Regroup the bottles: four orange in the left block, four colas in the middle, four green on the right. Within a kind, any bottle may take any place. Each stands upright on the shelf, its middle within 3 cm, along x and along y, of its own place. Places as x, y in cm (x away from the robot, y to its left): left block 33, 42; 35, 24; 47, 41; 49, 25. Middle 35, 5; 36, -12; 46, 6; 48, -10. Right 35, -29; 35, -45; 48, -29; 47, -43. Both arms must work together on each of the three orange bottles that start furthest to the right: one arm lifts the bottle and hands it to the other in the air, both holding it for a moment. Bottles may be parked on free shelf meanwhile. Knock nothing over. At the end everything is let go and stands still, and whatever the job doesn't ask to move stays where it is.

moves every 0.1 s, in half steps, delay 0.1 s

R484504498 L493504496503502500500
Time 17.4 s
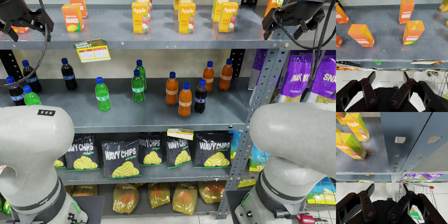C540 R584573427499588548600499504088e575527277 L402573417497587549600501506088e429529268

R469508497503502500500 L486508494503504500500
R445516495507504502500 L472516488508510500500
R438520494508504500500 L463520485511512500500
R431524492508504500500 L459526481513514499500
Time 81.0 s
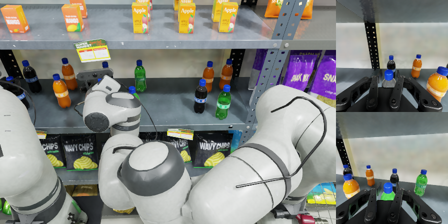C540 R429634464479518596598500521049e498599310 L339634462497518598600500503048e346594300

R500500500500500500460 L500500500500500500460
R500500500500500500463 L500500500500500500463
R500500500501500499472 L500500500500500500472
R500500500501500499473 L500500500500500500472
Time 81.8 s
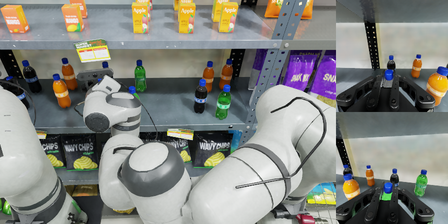C540 R429634464479517596598500522027e498600310 L339634462497518598600500503027e346594300

R512468478 L503476497
R519468459501504499490 L507476496e493464504
R530480440 L516480493e496466501
R532484433500506500490 L523480492500504500490
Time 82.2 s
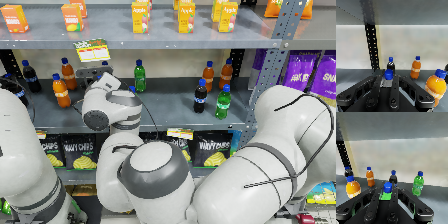C540 R431629459480518596598499520027e500595305 L339630462497518598600500503027e346591300

R538484435499506501490 L537482486
R542484440500508500490 L546480478501506499490
R539486440501506501490 L550482474500506500490
R542488440501506501490e542482440 L550486474500508500490
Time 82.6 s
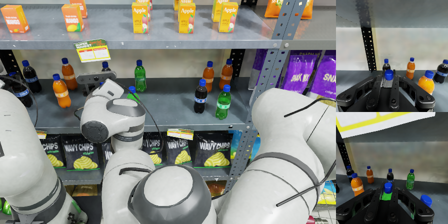C540 R438627446485518597599499516027e507593291 L347627459500517598600499500027e346587298

R546486444500506500490e542476443 L550488477500508500490
R553486448500506500490 L553490479500510500490
R553484451500506500490 L553492477500510500490
R559492457503506500490 L551494478500510500490
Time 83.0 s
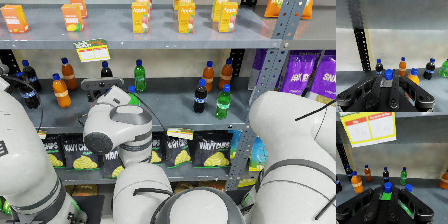C540 R448625435489518598599500512027e516590280 L357625455506518598600499494027e348585294

R564492463501506501490 L553494477501510501490
R567492474500506500490e539478465 L555498479500512500490
R571494481500506500490e534472472 L555498482500512500490e507488487
R572494497500508500490 L554498484500512500490e504486490
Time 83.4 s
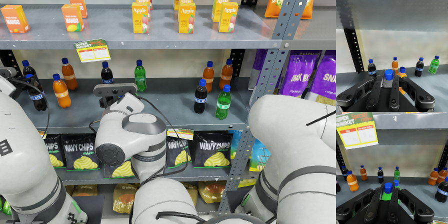C540 R461624428493517598600499507027e525589272 L368624451514517598599500486027e350584290

R569492508500506500490 L554498487500512500490
R563496522500506500490 L555498491500514500490
R560500530500506500490 L557498492500514500490
R555500542501506501490 L555500494500514500490
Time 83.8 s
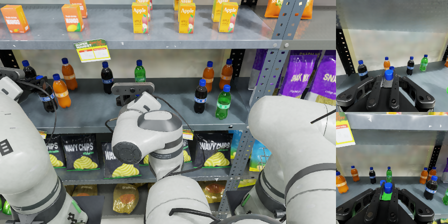C540 R475624431499517598600499501027e526585270 L380624449523517596597500477027e350583289

R549500547501506501490 L555500496500514500490
R545498554500506500490 L555500502500514500490
R542498557500506500490 L556500506500514500490
R536500560 L556500512500514500490
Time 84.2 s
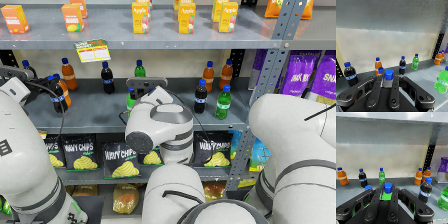C540 R486624441505517598600499495027e520586276 L391625449533518593594500467027e349584291

R536500560500504500490 L555500513501514499490
R533498563501504501490 L552500516501514499490
R529498564500506500490 L552500519500514500490e481502546
R525496565500504500490 L551500520500514500490e480494553
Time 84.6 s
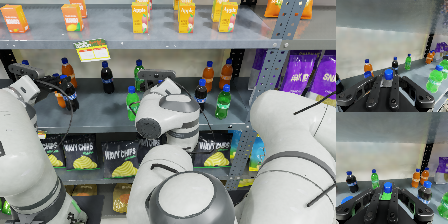C540 R494625451508518598600500492027e511587284 L401625451541517590591499459027e347585296

R527496565501504499490 L552498525500514500490
R525496565503504500490 L546500527500514500490
R525498565503504500490 L548502526500514500490
R523496567500504500490 L544498525500514500490
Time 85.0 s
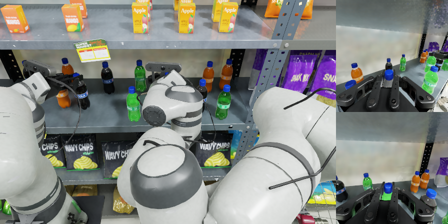C540 R500625464512518598599499488027e502589297 L412625456550517585586500449027e343584307

R525494568500504500490 L541500525500512500490
R525494568500504500490 L535500524499510499490
R520498567500504500490 L536500523499510499490
R519496565501504499490 L531504523500510500490
